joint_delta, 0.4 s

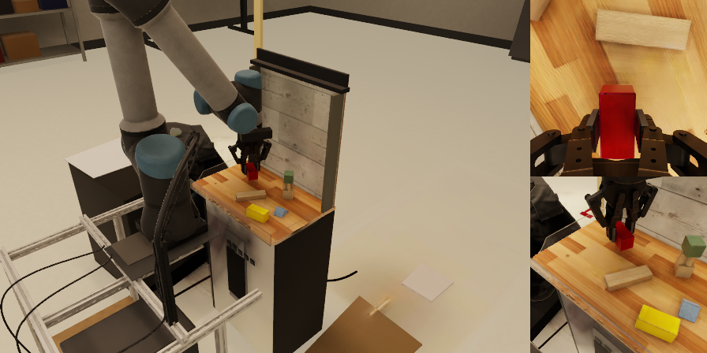R joints -192 -93 148 -145 -90 101, 324 64 57, 0 -1 -100, -92 40 0, 30. Camera -397 -818 713, 57 64 -52, 75 -66 0

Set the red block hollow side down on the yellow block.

R270364553587502535470
